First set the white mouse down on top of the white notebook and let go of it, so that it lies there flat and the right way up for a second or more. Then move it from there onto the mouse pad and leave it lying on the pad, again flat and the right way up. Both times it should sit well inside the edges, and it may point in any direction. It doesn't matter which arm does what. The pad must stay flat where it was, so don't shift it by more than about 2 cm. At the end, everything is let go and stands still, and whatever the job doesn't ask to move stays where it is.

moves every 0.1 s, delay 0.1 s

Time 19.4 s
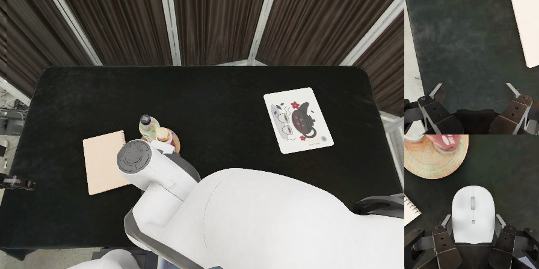C568 R469691282500600500594500466059e538551231 L362678280500600500600500495085e424547208

R532500509
R533500510
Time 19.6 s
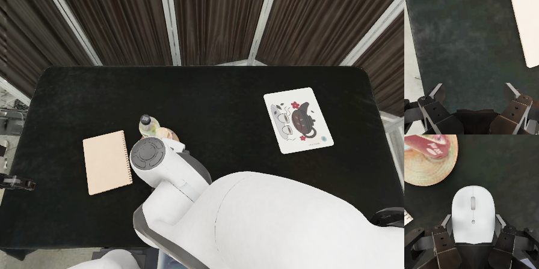C568 R473691283500600500594500466059e540550229 L362678280500600500600500495085e424547208

R532500512
R531500512
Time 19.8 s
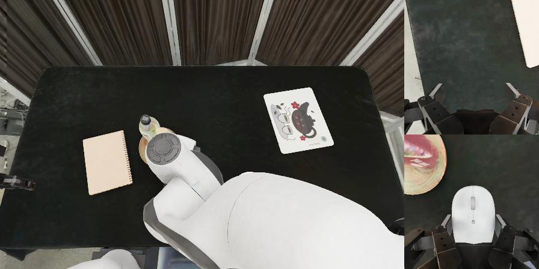C568 R482692286500600500594500466059e542549227 L362678280500600500600500495085e424547208

R530500513
R531500514
